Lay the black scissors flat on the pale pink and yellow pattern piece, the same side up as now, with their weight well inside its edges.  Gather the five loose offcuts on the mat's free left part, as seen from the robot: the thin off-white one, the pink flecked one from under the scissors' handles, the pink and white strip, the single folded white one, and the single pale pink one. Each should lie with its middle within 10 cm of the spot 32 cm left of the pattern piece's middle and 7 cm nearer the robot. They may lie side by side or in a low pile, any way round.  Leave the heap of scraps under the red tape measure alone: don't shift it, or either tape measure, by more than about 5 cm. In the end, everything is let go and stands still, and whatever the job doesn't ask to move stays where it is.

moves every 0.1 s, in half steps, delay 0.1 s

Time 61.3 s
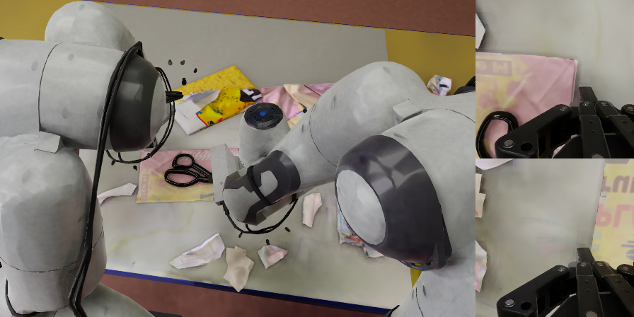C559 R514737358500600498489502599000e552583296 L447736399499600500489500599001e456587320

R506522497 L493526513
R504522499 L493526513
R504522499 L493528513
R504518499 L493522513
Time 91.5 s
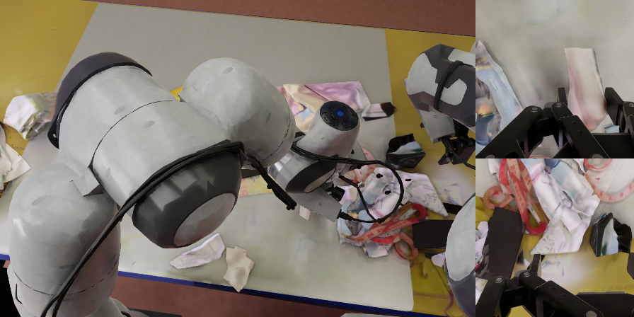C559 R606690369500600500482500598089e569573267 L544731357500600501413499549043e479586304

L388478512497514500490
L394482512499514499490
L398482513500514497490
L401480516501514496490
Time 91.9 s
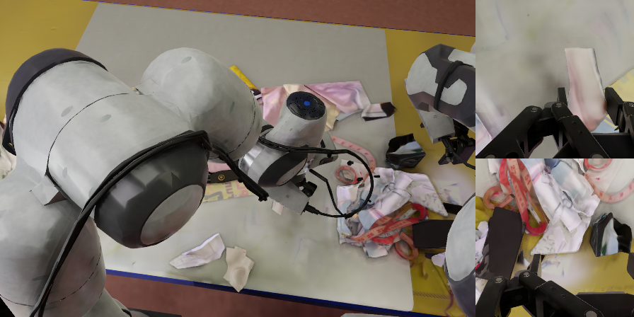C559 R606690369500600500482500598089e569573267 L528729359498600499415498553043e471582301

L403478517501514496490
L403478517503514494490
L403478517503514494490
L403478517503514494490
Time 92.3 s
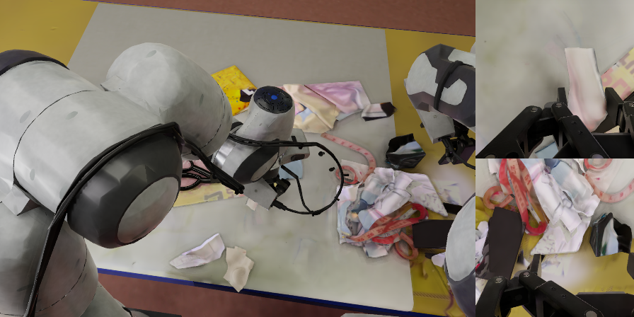C559 R606690369500600500482500598089e569573267 L514728361497600499418498558043e465579299

L403478517503514494490
L404478519503514494490
L404478519503512494490
L404480519503512494490
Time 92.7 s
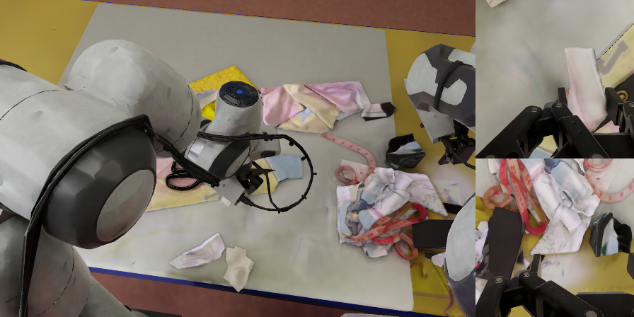C559 R606690369500600500482500598089e569573267 L497727363497600498422499562043e459577297

L403480520503512494490
L403480520506512494490
L404480521506514494490
L403482520506514494490
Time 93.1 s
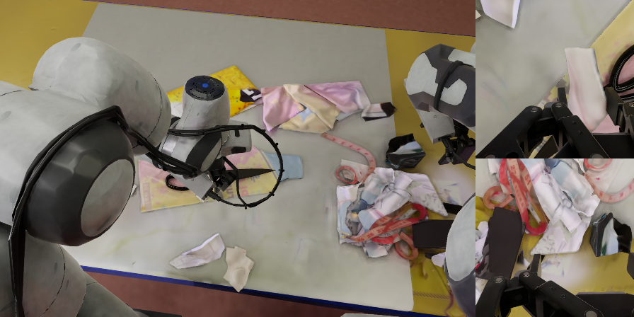C559 R606690369500600500482500598089e569573267 L483726365498600498424500565043e454576295

L403482520504514496490
L401482521504514496490
L403484523506514497490
L403486523506516497490
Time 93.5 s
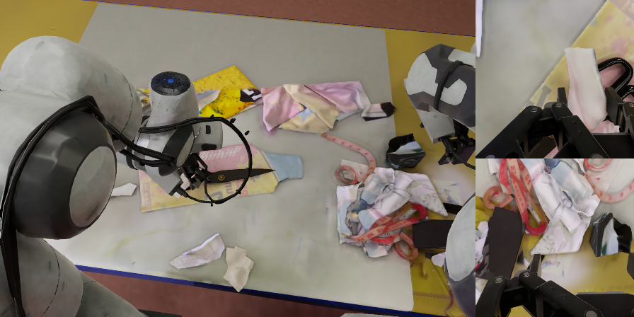C559 R606690369500600500482500598089e569573267 L469726367498600497427501569043e449575294

L401486521506516497490
L401488521506516497490
L401490521506516497490
L401492521507516496490
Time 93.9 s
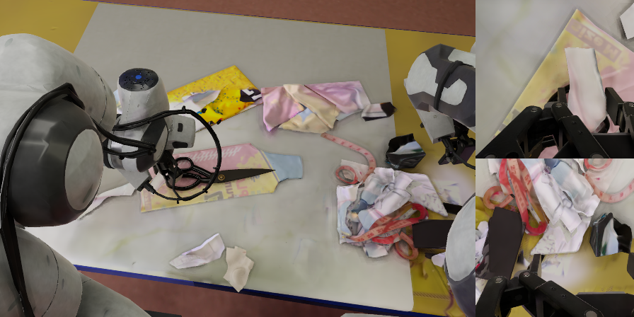C559 R606690369500600500482500598089e569573267 L456726369498600497431501572043e447575294

L400494523506516497490
L400498523506516497490
L400502526506516497490
L400506529506514497490
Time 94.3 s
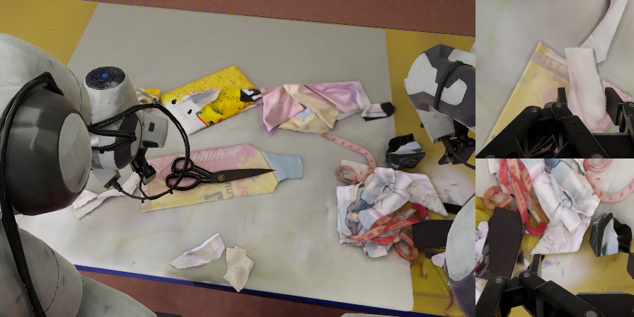C559 R606690369500600500482500598089e569573267 L441726371499600498437501578043e443575294

L400512531504512499490
L402518533503510500490
L423518534503508500490
L435530532501508501490
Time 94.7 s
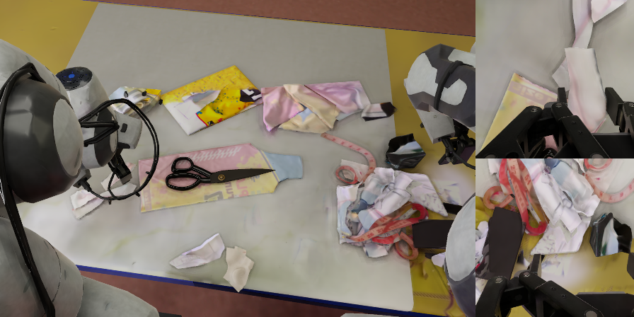C559 R606690369500600500482500598089e569573267 L430726371501600499440501580043e442576295

L447538532501508501490
L451542531501506501490
L458536526503506503490
L468536525
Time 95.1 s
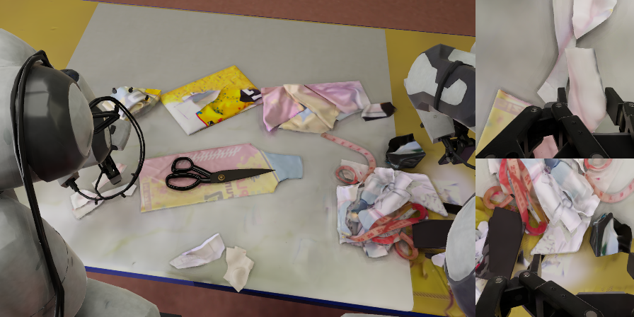C559 R606690369500600500482500598089e569573267 L424730373501600499442502582043e443577301

L478532523
L483530523
L483528523
L482528522
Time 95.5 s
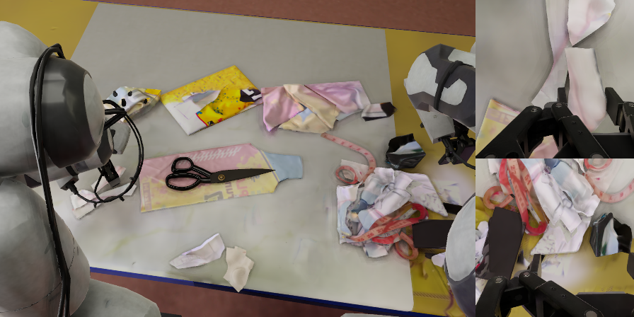C559 R606690369500600500482500598089e569573267 L423734373500600499443501582043e444579306

L481528520
L481528520
L481522520
L482518522
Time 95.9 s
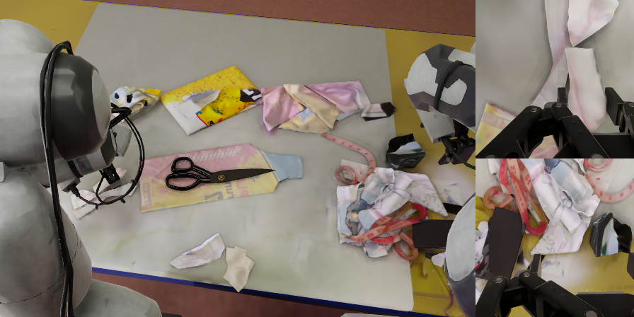C559 R606690369500600500482500598089e569573267 L423737373500600499443501582043e445580309

L483512520503502500514
L483510520503502500514
L483508520503502500514
L485508519503502500511
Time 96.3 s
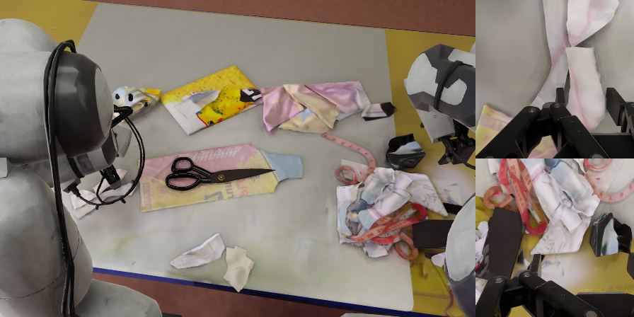C559 R606690369500600500482500598089e569573267 L423737374500600499443501582057e445581310

L485508516
L490508510
L494506506
hold
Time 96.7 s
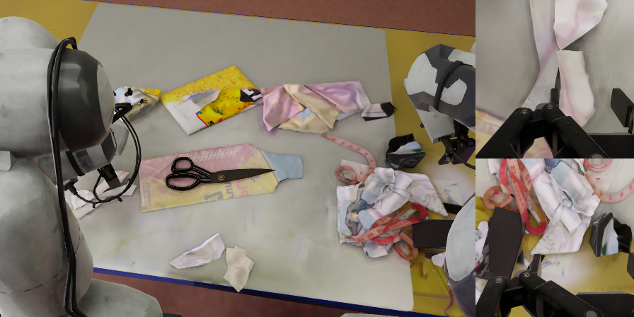C559 R606690369500600500482500598089e569573267 L421738375500600500443500582057e445581312

hold
L501496499
L501496499
L501496499
L501496499
L501496499
L501496499
L501496499
L501496499
L501480499
L503464497
L513440496499500501500
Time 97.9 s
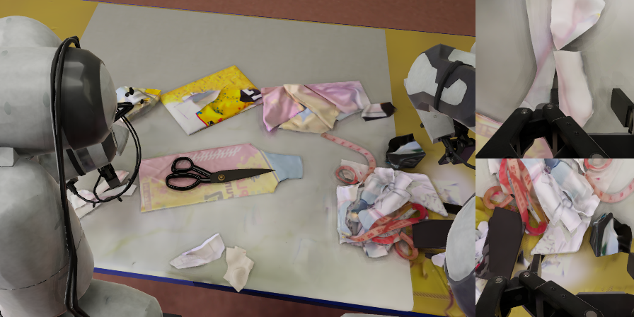C559 R606690369500600500482500598089e569573267 L420739376500600500444500583057e445582312

L525418491497500503500
L555418481494500503532
L580426472496498501532
L596448462496498501532
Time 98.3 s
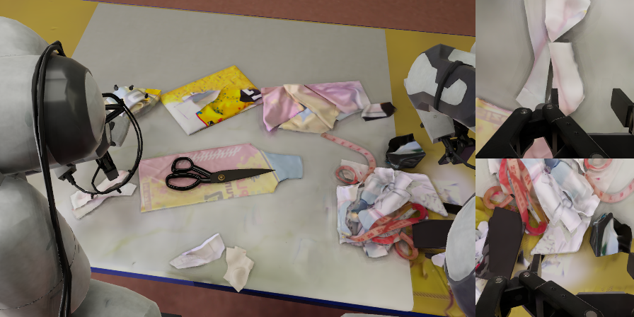C559 R606690369500600500482500598089e569573267 L424729378497600499445499584070e444578304

L600466457496498501519
L600480457496500504506
L597486460494500506500
L594486460494500506500
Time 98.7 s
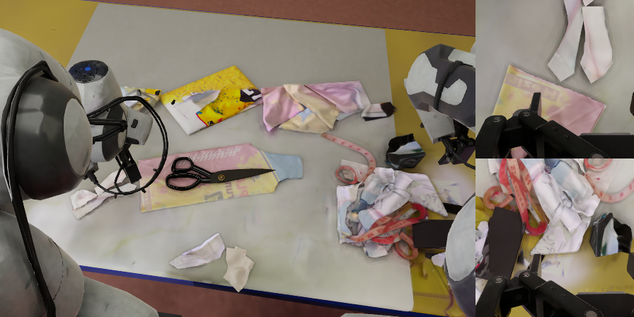C559 R606690369500600500482500598089e569573267 L436726374497600499446499584089e444576296

L593486459494498506500
L590484456494498506500
L587484450496498507500
L583486443496500507500
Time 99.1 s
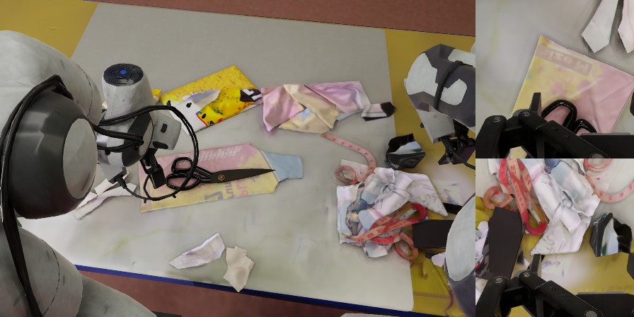C559 R606690369500600500482500598089e569573267 L452725370495600496446500584089e446575294

L578488439496500507500
L572490431496500507500
L567490425497498509500
L559492418497498509500
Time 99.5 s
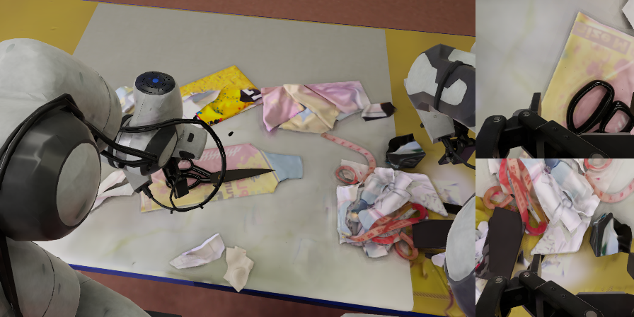C559 R606690369500600500482500598089e569573267 L463726364493600495447501585089e447574291

L554494413497498509500
L547496409497500509500
L541496406497500509500
L535498403497500509500
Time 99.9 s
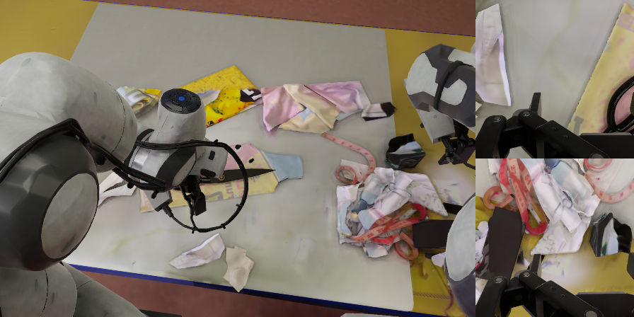C559 R606690369500600500482500598089e569573267 L473727351491599492447502585089e448574287

L531498402500500508500
L529498401500498508500
L528500402500498508500
L530508406502498507500
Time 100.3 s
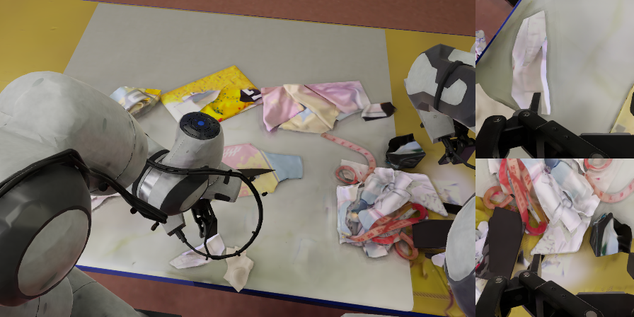C559 R606690369500600500482500598089e569573267 L478729340488599491448502586089e448573284

L527516415500498506500
L520514436
L513522457
L509530473
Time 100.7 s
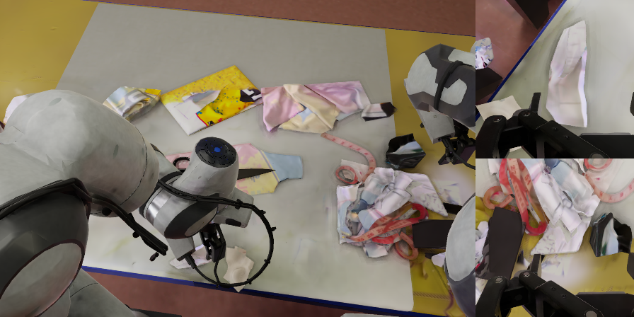C559 R606690369500600500482500598089e569573267 L482732329485598490449501586089e449573282

L508536480
L505534483
L505536486
L504536490
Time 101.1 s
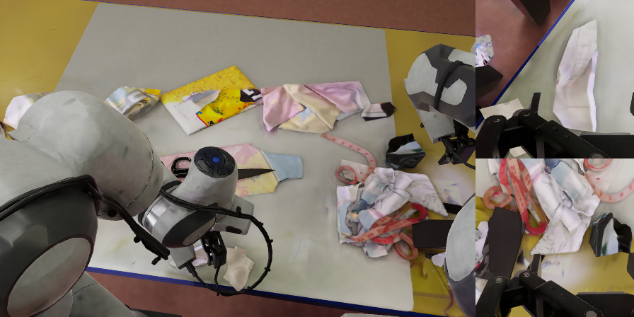C559 R606690369500600500482500598089e569573267 L482735327487599491449501586089e451574284

L504534493
L503532494
L503528497
L503528500
